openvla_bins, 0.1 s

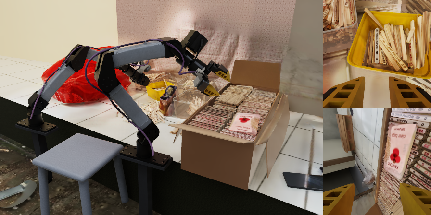R 216 -76 991, 79 61 -7, -51 71 48, 56. L -96 -150 1694, 57 37 73, 68 29 -67, 28. Camera 614, 0 -92 -38

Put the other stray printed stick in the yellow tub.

128 128 128 128 128 128 155 125 132 123 126 125 129 77
